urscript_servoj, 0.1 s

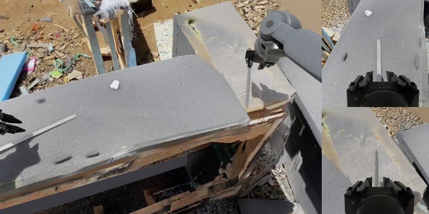R joints 44 42 -99 59 152 -39 44, 684 -540 76, 41 -24 -88, -53 -85 -1, 26. L joints -25 -57 79 -30 -54 6 78, 699 228 64, 14 -59 -80, -97 -23 0, 33. Camera 90 -4 810, 58 -20 -79, -32 -95 0
servoj([0.7683, 0.7250, -1.7194, 1.0294, 2.6550, -0.6784, 0.7621]) # right
rq_move(189) # right
servoj([-0.4386, -1.0027, 1.3847, -0.5174, -0.9370, 0.1027, 1.3647]) # left
rq_move(172) # left

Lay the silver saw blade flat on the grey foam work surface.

rq_move(187) # right
servoj([-0.4489, -0.9983, 1.3888, -0.5219, -0.9297, 0.1073, 1.3703]) # left
rq_move(170) # left
